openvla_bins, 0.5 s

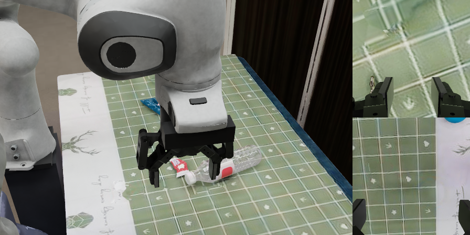R 13 96 667, -1 80 59, -98 11 -17, 85. L -146 -174 1460, 1 80 60, -11 59 -80, 36. Camera 775, 0 -81 -59

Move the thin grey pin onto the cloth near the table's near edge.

128 128 128 128 128 128 255 109 122 160 128 132 131 108
